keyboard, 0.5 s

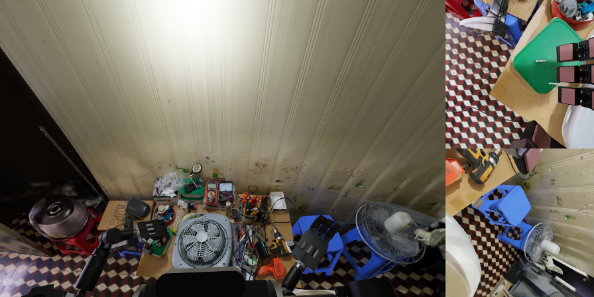R 414 1124 415, -5 37 93, 100 2 5, 117, tips -37 85 167, 68 210 227, 65 238 202, 64 257 170. L -416 1335 464, 56 59 -58, -7 -66 -75, 64, tips -25 -97 159, -19 -162 173, -25 -183 148, -27 -202 121. Camera 1521, -1 73 69, 100 1 0

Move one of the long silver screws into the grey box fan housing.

L> d11 r5 w6 i2 q17 l9 x1 thumb 1 0 0
